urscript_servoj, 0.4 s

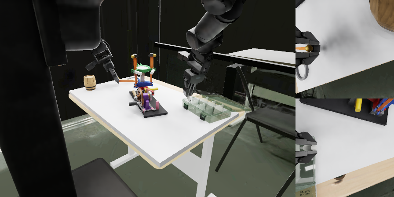R joints 120 -135 -87 -93 -33 42 27, 411 -167 67, 6 29 -95, 98 -22 0, 14. L joints 121 106 69 -104 -105 -15 -14, 311 337 41, 38 -19 -90, 46 89 1, 18. Camera -279 -695 402, 59 71 -40, 77 -64 0
servoj([2.0980, -2.3531, -1.5190, -1.6287, -0.5840, 0.7299, 0.4743]) # right
rq_move(222) # right
servoj([2.1194, 1.8498, 1.1988, -1.8222, -1.8299, -0.2586, -0.2508]) # left
rq_move(212) # left

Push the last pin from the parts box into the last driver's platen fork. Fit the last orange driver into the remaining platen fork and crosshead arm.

servoj([2.0298, -2.3025, -1.5470, -1.7667, -0.6290, 0.8356, 0.4853]) # right
rq_move(255) # right
servoj([2.0301, 1.7604, 1.2530, -1.9187, -1.6750, -0.3911, -0.2139]) # left
rq_move(255) # left
